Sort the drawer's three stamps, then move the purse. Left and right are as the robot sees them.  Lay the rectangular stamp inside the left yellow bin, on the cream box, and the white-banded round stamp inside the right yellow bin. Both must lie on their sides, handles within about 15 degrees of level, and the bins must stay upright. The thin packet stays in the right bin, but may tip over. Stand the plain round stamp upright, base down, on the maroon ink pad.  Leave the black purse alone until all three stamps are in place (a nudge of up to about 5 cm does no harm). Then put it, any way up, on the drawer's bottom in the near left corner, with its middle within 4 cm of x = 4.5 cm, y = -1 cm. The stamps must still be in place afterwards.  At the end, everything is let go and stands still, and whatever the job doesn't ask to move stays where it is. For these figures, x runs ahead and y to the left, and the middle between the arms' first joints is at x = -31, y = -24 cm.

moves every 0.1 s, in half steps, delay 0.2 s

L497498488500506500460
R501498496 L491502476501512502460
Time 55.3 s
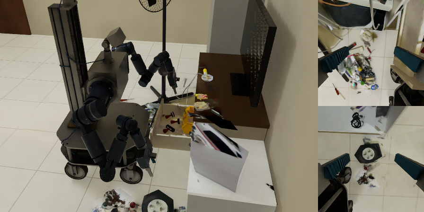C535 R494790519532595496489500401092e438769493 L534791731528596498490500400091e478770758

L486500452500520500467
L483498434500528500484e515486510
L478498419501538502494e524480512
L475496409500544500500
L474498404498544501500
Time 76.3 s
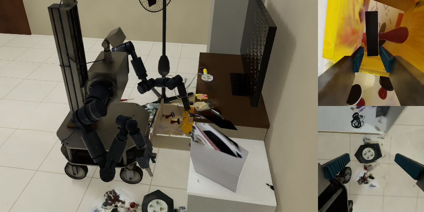C535 R494790519532595496489500401092e438769493 L557813680529596495509492401032e484769719

L445458506503496503500
L426476510509490510500
L410494512515484516500
L406518513521478521500
L410534512526474524500
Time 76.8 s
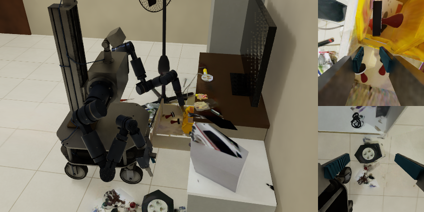C535 R494790519532595496489500401092e438769493 L543804682524597502515498401031e482770715

L426536510521480521500
L440536509516484518500
L462526505510490512500e496502499
L480518502506496505500e503502510
L490510503
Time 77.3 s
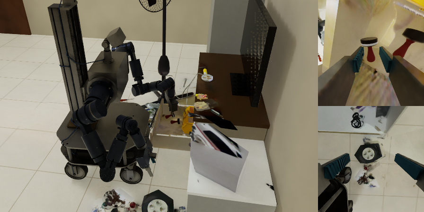C535 R494790519532595496489500401092e438769493 L523813684503597522532520407031e476771706

hold
hold
hold
L499508502
L499516504
L498526507
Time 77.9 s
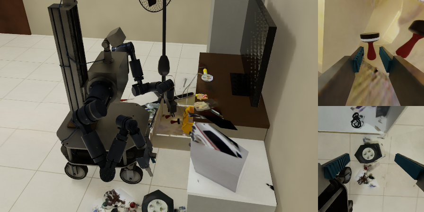C535 R494790519532595496489500401092e438769493 L521814684501597524533522408031e476772708

L497534509
L497534509
L498532509e500508523
L500522506e504504520
L499512504
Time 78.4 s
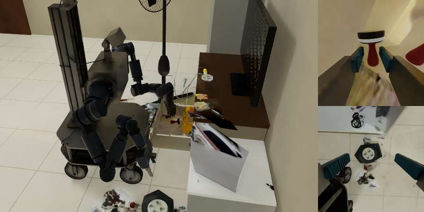C535 R494790519532595496489500401092e438769493 L520822686501597524533522408031e474774711

L501504502500500500469
L500500500500500500469
L500500500500500500479
L500500500500500500479
L500500500500500500479
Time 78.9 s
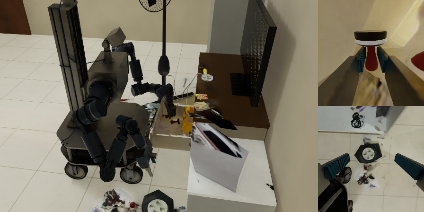C535 R494790519532595496489500401092e438769493 L520824687501597524533522408022e474775713

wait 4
L500498500
L499494498
L499492498
L499490498
L501490498
L501492498
L499496498
hold
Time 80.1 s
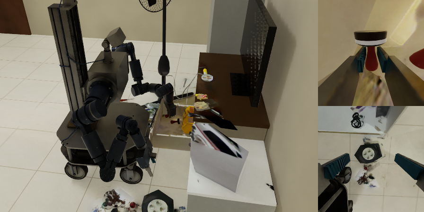C535 R494790519532595496489500401092e438769493 L520823687501597524533523408022e474774712

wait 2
L499492498
L501484496
L506470486496500495490
L513456473491500490490
L523444458484502482490
